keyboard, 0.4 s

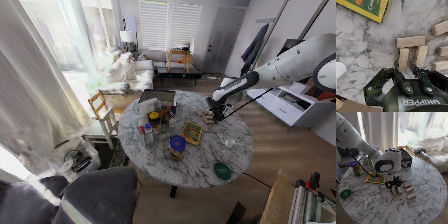R 411 543 650, 2 100 -1, 3 1 100, 41. Camera 577, 4 60 80, 100 -6 0

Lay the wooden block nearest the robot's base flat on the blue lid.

-
